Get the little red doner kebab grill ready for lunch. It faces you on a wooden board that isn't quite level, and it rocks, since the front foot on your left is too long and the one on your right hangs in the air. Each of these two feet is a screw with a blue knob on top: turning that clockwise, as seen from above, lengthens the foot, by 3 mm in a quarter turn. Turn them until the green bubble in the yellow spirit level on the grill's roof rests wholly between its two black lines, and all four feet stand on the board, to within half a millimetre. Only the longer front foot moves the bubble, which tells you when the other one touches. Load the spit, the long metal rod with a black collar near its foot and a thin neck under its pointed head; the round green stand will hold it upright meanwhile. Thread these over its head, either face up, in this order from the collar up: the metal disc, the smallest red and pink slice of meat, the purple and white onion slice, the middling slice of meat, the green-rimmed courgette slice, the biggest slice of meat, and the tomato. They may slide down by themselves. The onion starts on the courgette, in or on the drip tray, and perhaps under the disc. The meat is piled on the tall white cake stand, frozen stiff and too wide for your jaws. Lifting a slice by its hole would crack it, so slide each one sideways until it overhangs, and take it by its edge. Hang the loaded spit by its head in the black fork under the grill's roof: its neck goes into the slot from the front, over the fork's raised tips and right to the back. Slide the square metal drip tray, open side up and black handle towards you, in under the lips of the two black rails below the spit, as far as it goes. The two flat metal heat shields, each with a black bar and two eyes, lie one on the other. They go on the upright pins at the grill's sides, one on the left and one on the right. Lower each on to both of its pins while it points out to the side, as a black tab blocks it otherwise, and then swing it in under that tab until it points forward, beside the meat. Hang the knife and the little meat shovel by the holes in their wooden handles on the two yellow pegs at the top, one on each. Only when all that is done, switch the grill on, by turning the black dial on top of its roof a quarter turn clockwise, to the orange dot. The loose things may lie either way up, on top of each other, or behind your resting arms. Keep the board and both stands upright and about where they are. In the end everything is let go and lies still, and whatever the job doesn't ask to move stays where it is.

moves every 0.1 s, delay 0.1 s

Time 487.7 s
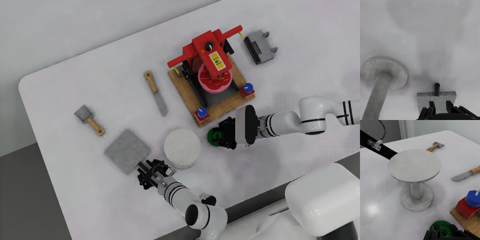C577 R523850318436577504506499600026e625765318 L472844294454577545430500428026e503780204

R499501499
hold
hold
hold
R499500499500500500515 L497512502500499500500
R499500499500500500515 L495523504500498500500
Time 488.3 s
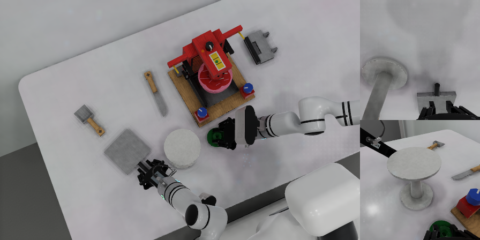C577 R522850317436577504506500600027e625765317 L472846294454577545431501428026e503780205

R499500500500500500512 L495523503
L499517503e488499508
L499510501500500501487e483497506
L497504500499501502487
R502493500 L497501499499500501483
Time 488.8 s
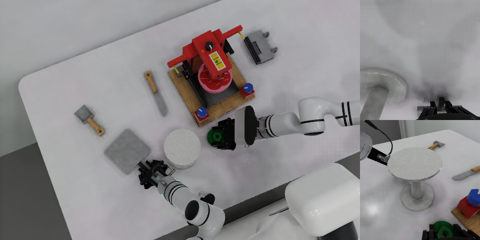C577 R522850317436577504506500600039e625765318 L471854295453577544432500427015e500780208

R503487500 L499501500500500500490
R503486501 L499501500500500500494e490497503
R503493501 L499501500500500500494e488497503
R502495501 L499501500499501500494
R502494501
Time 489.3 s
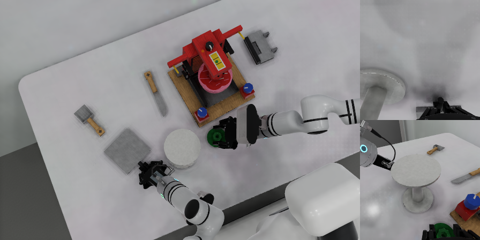C577 R523845317436577504506500600039e627764319 L471854295453577544431500427011e497779209

R502493501
R502493500
R502493500 Le490497503
R502493501 Le489497504
R501496501
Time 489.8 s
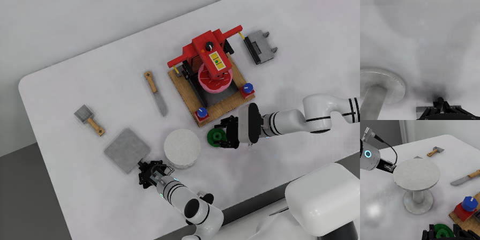C577 R524842317436577504506500600039e628763319 L471854296453577544432500427011e496779209

hold
hold
hold
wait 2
R520493513500503502500 L499486499500501501490
R539486526501506504500 L498471499499503502490
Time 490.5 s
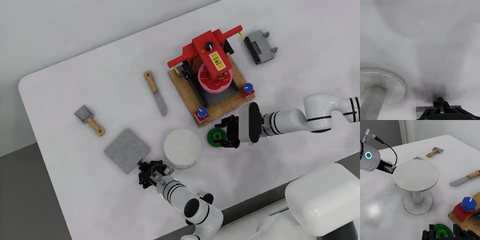C577 R525839318434575504507500600039e633761319 L471853295454577543431499427011e491777209

R552487535501509504500 L487462504496519513490
R552486534501508504500 L476462506492533522490
R552486533501508504500e550479487 L469465505490536527490
R552485533501508503500e546475487 L471467508490536529490
R552486532500509504500 L478472511491535531490
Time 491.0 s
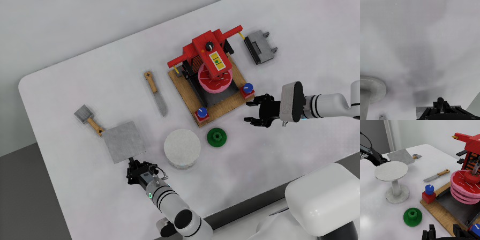C577 R547832333430570514518499598039e654752317 L464838296454570554412468466011e478768206

R551485533501508504500 L481474513491534532490
R552486533501508504500 L486479514490533533490e475474508
R552485535501508504500 L486480516491532535490
R532490524502505502500 L490482518492531536490
R511496511 L492483518492529537490
